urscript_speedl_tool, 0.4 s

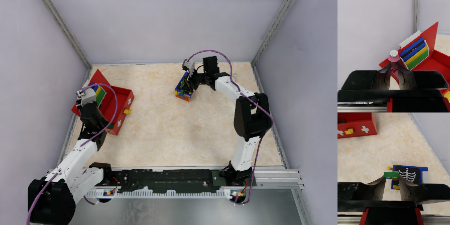R 63 725 572, -80 49 36, 41 1 91, 38. L -428 651 408, -69 5 72, 70 31 64, 16. Camera 862, -2 88 48, 100 3 0

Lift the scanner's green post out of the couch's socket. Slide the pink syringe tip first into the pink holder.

speedl(in_tool([-0.005, -0.004, 0.001, 0.01, -0.01, 0.01]), a=5) # right
rq_move(255) # right
speedl(in_tool([-0.003, -0.013, 0.001, -0.02, 0.01, -0.03]), a=5) # left
rq_move(255) # left
